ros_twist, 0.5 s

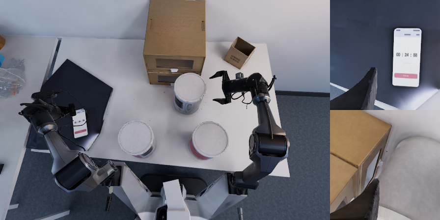R 409 -186 159, 27 56 -78, -87 -21 -45, 99. L 240 511 200, 27 23 -94, 31 -94 -14, 99. Camera -1 4 958, 34 5 -94, 5 -100 -3

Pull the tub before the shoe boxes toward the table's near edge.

right_twist: {linear: {x: 0.023, y: 0.053, z: -0.140}, angular: {x: 0.14, y: 0.07, z: 0.29}}
right_gripper: {position: 0.100}
left_twist: {linear: {x: -0.001, y: 0.002, z: -0.001}, angular: {x: 0.00, y: 0.00, z: 0.00}}
left_gripper: {position: 0.099}
